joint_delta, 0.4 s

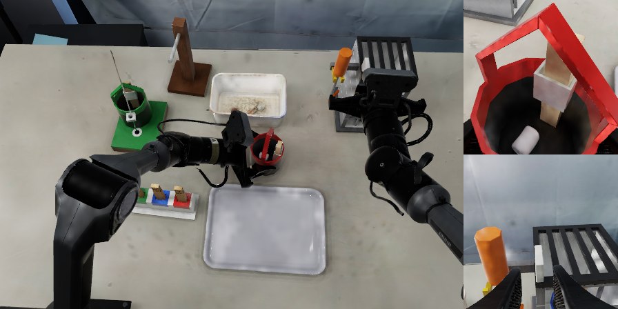R joints 19 92 -51 47 -27 -37, 462 -218 245, 97 -3 -26, -3 -100 1, 24. L joints -24 129 -71 80 -45 -46, 397 -29 42, 23 -83 -50, -96 -27 1, 74. Camera -3 4 850, 44 5 -90, 5 -100 -3

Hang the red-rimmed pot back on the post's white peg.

R500500500500500500501 L498449500542521434476
